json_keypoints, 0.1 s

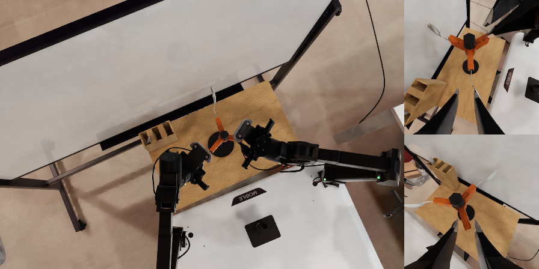R 229 -33 204, 56 40 -73, 58 -81 0, 33. L 216 129 204, 26 -57 -78, -90 -43 1, 29. Camera 99 162 1473, 15 -6 -99, -37 -93 0
{"right": {"points": [162.2, -80.9, 292.3, 213.5, -12.1, 204.4, 244.1, -54.8, 204.6]}, "left": {"points": [184.7, 198.4, 297.2, 194.2, 119.0, 204.3, 238.6, 139.9, 204.0]}}

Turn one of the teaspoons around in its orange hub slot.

{"right": {"points": [170.4, -90.0, 282.6, 209.5, 6.6, 213.5, 261.4, -40.4, 212.7]}, "left": {"points": [184.6, 198.3, 297.4, 194.5, 119.2, 204.5, 238.2, 139.9, 204.2]}}
